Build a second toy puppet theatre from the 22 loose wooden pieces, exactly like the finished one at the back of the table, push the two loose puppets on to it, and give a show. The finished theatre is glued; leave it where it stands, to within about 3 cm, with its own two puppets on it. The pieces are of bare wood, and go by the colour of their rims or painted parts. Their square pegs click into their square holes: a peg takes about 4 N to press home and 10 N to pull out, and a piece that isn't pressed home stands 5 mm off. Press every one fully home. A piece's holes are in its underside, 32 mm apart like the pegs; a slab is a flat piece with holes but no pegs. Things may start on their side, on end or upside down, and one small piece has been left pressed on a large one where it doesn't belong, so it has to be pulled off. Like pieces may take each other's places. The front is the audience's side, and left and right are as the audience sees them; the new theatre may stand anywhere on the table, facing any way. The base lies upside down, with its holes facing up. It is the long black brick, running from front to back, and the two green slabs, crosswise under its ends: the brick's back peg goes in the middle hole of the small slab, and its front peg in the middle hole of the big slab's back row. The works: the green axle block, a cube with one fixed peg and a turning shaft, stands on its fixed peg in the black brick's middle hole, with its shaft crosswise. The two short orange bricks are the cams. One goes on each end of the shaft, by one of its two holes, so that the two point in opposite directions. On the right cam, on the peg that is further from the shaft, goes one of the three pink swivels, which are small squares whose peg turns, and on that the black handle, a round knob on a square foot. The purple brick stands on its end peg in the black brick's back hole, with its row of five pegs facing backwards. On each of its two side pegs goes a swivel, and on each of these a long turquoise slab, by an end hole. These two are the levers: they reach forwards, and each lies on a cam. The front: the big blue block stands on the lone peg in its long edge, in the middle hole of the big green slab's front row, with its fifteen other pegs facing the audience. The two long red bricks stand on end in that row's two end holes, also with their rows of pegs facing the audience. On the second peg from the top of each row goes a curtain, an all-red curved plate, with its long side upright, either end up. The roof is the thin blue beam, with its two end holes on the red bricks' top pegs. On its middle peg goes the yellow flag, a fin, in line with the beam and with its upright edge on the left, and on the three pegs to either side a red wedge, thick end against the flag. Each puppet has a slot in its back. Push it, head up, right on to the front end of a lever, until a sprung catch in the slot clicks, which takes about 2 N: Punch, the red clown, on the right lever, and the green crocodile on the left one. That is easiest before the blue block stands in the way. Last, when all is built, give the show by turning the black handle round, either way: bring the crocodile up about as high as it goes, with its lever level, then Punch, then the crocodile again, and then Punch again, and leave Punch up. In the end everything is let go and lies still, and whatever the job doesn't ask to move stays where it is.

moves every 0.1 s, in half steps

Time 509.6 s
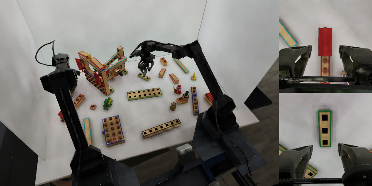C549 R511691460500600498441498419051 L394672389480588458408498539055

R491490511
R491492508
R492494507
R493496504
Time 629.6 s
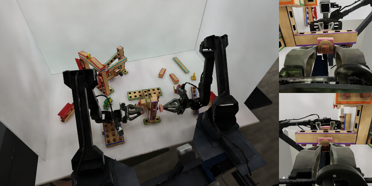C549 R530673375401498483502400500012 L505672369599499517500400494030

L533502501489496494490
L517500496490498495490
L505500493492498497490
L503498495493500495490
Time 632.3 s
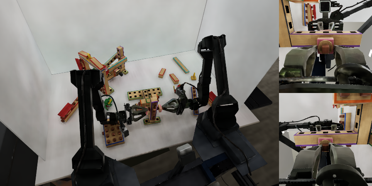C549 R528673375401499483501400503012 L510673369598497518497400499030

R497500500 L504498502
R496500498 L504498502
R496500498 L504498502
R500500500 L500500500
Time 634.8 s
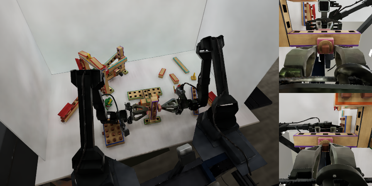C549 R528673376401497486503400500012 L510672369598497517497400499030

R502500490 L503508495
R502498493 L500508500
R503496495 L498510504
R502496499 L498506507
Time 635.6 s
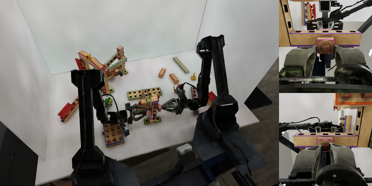C549 R528673376401498486502400500012 L510672369599497517497400499030

R500506497 L501494502
R498502494 L503496500
R496500493 L505500503
R498500494 L504500502
R497502497 L504500502
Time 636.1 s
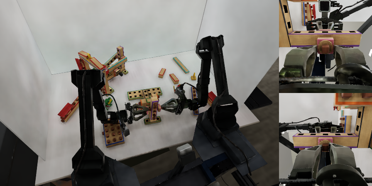C549 R527673376401498486502400500012 L510672369599497517497400499030

R497502497
hold
hold
hold
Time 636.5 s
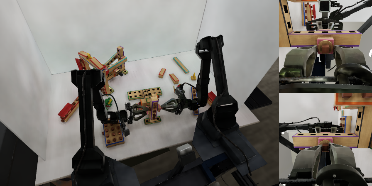C549 R527673376401498486502400500012 L510672369598497517497400499030

hold
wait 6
L493500501501496502490
L484500500501494502490
L479500503
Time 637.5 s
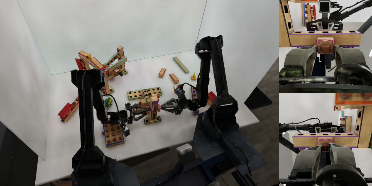C549 R527673375401498486502400501012 L510672369598497518498400499030

L474498504498496501490
L483498502
L494498500500500500490
L503498497
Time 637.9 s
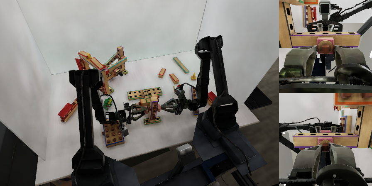C549 R527673375401498486502400501012 L509672370598498519498400499030

L504498499
L506498500
L505498503
L503498503
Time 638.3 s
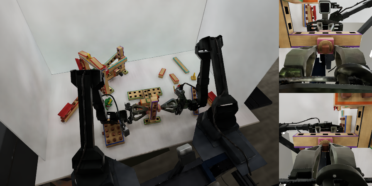C549 R527673375401498486502400501012 L510672369598498518498400499030

L500500503
hold
hold
hold
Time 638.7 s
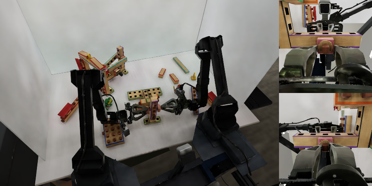C549 R527673375401498486502400501012 L510672370598498519498400499030

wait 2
L501498502
L504500502
L504500502
L504500502
L503500500
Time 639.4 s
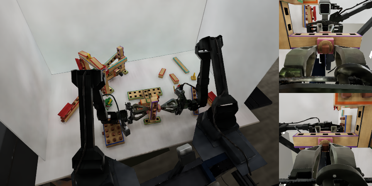C549 R527673375401498486502400501012 L511672370598498519498400499030

L503500500
L501500502
L503498503
L503498500
L504500502
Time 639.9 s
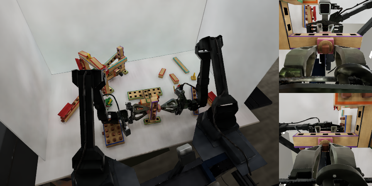C549 R527673375401498486502400501012 L511672370598498519498400499030

L504498502
L504498502
L504500502
L504500499
L504500502
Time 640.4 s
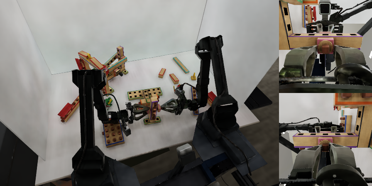C549 R527673375401498486502400501012 L511672370598498519498400499030

hold
hold
hold
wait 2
R496500495500496500490 L506500498
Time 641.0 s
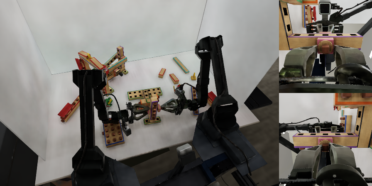C549 R527673375401498486502400501012 L512672370598498519498400499030

R492500494499492498490 L515498495
R488500492500492500490 L518498493
R487500490500492500490 L518498490500502500490
R487500488501492502490 L518498487500504500490
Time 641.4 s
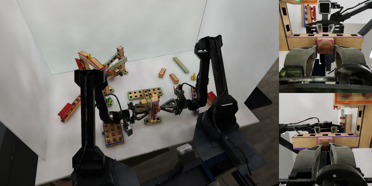C549 R526673375401498485502400502012 L513672370598498519498400499030

R487500488501492502490 L519498486
R487500485503492500490 L523498483500506500490
R487502482503490500490 L526498481502508499490
R487500482503490500490 L526498481502508499490
R487500485503490500490 L527498479502508499490
R488500484501490502490 L527498479502508499490
R487500482501490502490 L527498479502510499490
R490500488503492500490 L517498486500506500490
R491500492503494500490 L508498493500502500490
R493500495501496502490 L500500497500500500490
R496500498 L491500502500496500490
R496500498 L493500504
R496502498 L493500501
R496500498 L494500502
R496500498 L494500502
R496500498 L494500502
R496500498 L494500502
R496500498 L494500502
R496500498 L494500502
R496500498 L494498502
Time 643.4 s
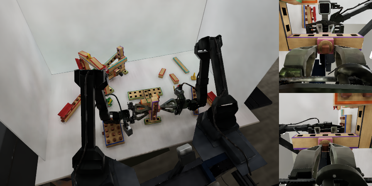C549 R526673375401498485502400502012 L513672370598498520498400499030

R496500498 L494498502
R496500498 L496498501
R496500498 L496498501
R496500498 L496500501
R496500498
hold
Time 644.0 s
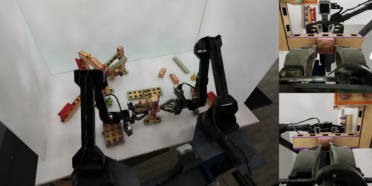C549 R526673375401498485502400502012 L513672370598498521498400499030

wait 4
R502500499 L503500500
R502500499500502500490
hold
hold
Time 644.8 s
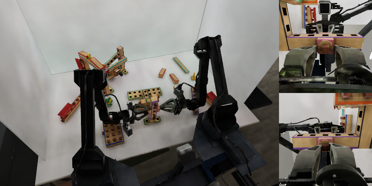C549 R526673375401497484502400502012 L513672370598498521498400499030

R502502499500500500514 L503500500500500500514
R501500502500502500514 L503500500500500500513
R502500499499502498510 L500500500500500500511
R503500503 L503500495
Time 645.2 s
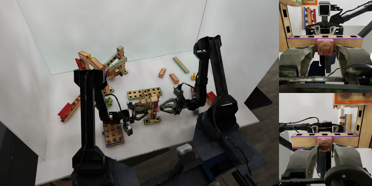C549 R526674375401498484502400501025 L513672371598498522498400499042

L503500495
R503498503 L503500495
L503500495
hold
hold
